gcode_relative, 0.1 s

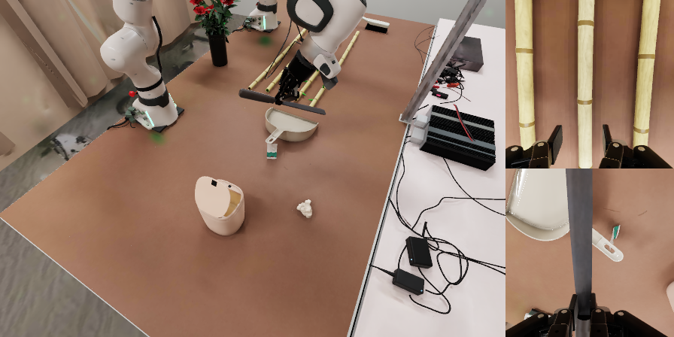R 541 -448 244, -42 -17 -89, 57 -82 -11, 17. L 419 333 65, 0 0 -100, -100 -3 0, 48. Camera 817 -1084 770, -32 52 -79, 87 49 -3

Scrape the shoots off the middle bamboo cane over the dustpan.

T1 G91 G1 X0.0 Y0.0 Z0.0 A0.0 B0.0 C0.0 S0.4
T2 G91 G1 X-0.6 Y0.4 Z-8.2 A0.0 B0.0 C0.0 S48.4
